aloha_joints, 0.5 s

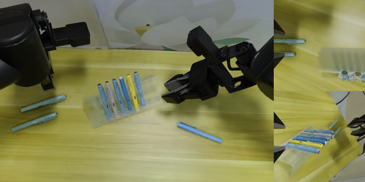R joints -31 -42 45 -112 -40 59 44, 347 -38 130, -14 75 -65, 88 -20 -43, 33. L joints -67 54 -85 -110 -4 76 -84, 374 276 121, -26 2 -97, -91 -33 24, 33. Camera 157 44 839, 26 0 -97, 1 -100 0
[-1.162, 0.935, -1.489, -1.921, -0.074, 1.327, -1.466, 0.31, -0.546, -0.732, 0.780, -1.953, -0.707, 1.029, 0.776, 0.31]

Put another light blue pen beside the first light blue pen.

[-1.162, 0.935, -1.489, -1.921, -0.074, 1.327, -1.466, 0.31, -0.537, -0.529, 0.721, -1.550, -0.733, 0.658, 0.990, 0.31]
